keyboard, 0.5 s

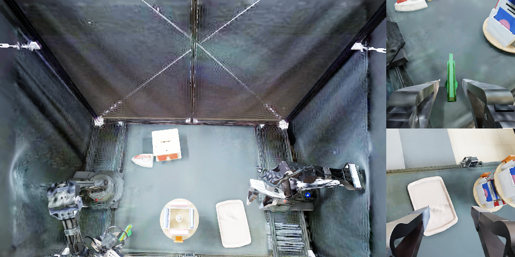R 271 938 118, -38 79 -48, -92 -30 24, 51. L -315 1151 -1, 35 72 60, 86 0 -51, 33. Camera 1256, 2 90 44, 100 -2 0

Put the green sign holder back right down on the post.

L> d4 f18 w6
